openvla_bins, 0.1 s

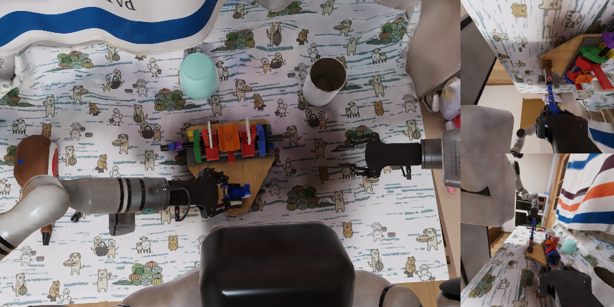R 231 5 833, -93 3 37, -2 -100 4, 31. L 4 73 777, 86 3 50, -8 -98 20, 20. Camera 964, 0 -20 -98

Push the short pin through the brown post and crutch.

128 128 128 128 128 128 121 128 128 129 128 128 128 0
